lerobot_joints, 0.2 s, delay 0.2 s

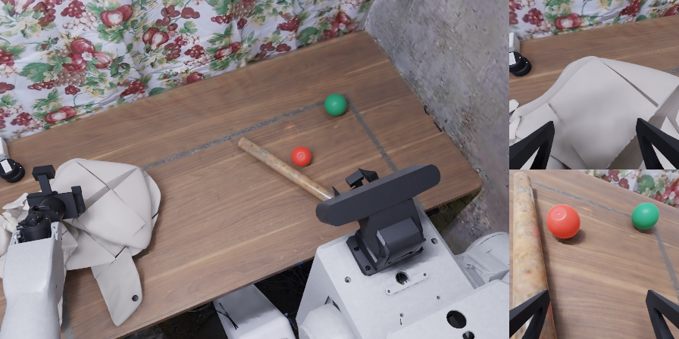R joints 30 -14 2 125 5 -28 -2, 451 -247 77, 92 -1 -38, 10 -95 28, 89. L joints 16 77 -25 -96 75 31 5, 648 489 225, 76 -22 -61, -27 -96 2, 77. Camera -73 281 1308, 47 -21 -86, -40 -91 0
{"right_j1.pos": 30.2, "right_j2.pos": -13.6, "right_j3.pos": 1.9, "right_j4.pos": 124.8, "right_j5.pos": 4.7, "right_j6.pos": -27.6, "right_j7.pos": -2.2, "right_grip.pos": 99, "left_j1.pos": 16.1, "left_j2.pos": 76.9, "left_j3.pos": -25.5, "left_j4.pos": -96.2, "left_j5.pos": 74.6, "left_j6.pos": 30.7, "left_j7.pos": 4.6, "left_grip.pos": 86}

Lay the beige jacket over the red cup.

{"right_j1.pos": 30.2, "right_j2.pos": -13.6, "right_j3.pos": 1.9, "right_j4.pos": 124.8, "right_j5.pos": 4.7, "right_j6.pos": -27.6, "right_j7.pos": -2.2, "right_grip.pos": 99, "left_j1.pos": 10.2, "left_j2.pos": 89.7, "left_j3.pos": -23.2, "left_j4.pos": -103.1, "left_j5.pos": 85.5, "left_j6.pos": 23.7, "left_j7.pos": 2.5, "left_grip.pos": 100}
